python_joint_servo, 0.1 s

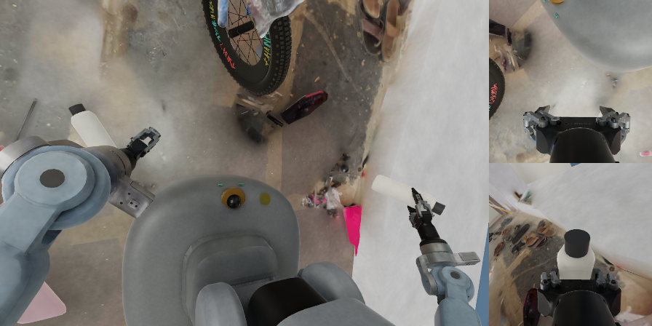R joints -107 74 75 83 69 -20 -15, 127 -662 333, 69 -34 -63, -70 -52 -49, 64. L joints 67 -43 1 -98 51 -11 52, 262 227 241, 9 -25 -96, -77 59 -22, 103. Camera 298 200 836, -10 -37 -92, 4 -93 37
right.servo_j([-1.867, 1.299, 1.305, 1.441, 1.213, -0.349, -0.259])
right.gripper.move(0.064)
left.servo_j([1.170, -0.755, 0.019, -1.714, 0.892, -0.195, 0.915])
left.gripper.move(0.103)

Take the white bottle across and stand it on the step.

right.servo_j([-1.841, 1.313, 1.322, 1.468, 1.217, -0.343, -0.133])
right.gripper.move(0.024)
left.servo_j([1.167, -0.745, 0.035, -1.700, 0.931, -0.208, 0.906])
